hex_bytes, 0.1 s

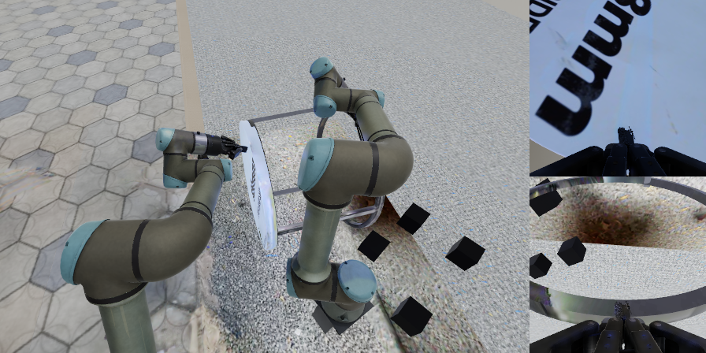R 376 698 893, 61 78 16, -28 3 96, 1. L -82 734 740, 79 50 37, -46 7 88, 1. Camera 1321, 0 77 63, 100 0 0

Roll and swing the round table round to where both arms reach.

8027E97FF800800800FFF800800800800800800FEC
